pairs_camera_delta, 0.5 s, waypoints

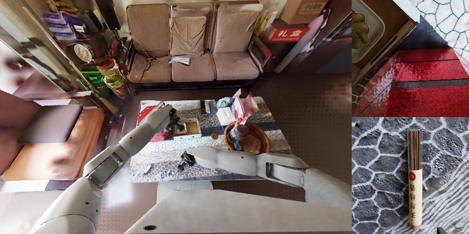R 94 332 847, 3 52 85, -74 -56 37, 35. L -32 71 855, 2 51 86, -64 66 -38, 86. Base. Camera 997, -2 -52 -86

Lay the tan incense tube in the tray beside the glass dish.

R: position x=+2 y=-2 z=+7 rotation rx=+0.7 ry=-0.1 rz=+0.1 grip=+2 | L: position x=-99 y=+98 z=-32 rotation rx=-0.4 ry=-0.6 rz=-0.2 grip=-1 | base forward=+0 left=+0 turn_left=+0.0
